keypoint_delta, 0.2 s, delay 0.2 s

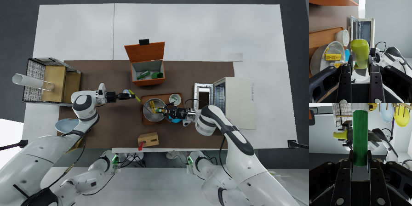R 35 646 11, -99 4 14, -14 -2 -99, 24. L -143 652 105, 97 22 7, 22 -98 0, 30. Camera 874, 0 100 9, 100 0 0

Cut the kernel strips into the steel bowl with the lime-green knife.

R500498503497499476503500523 L572514454493524508506467509
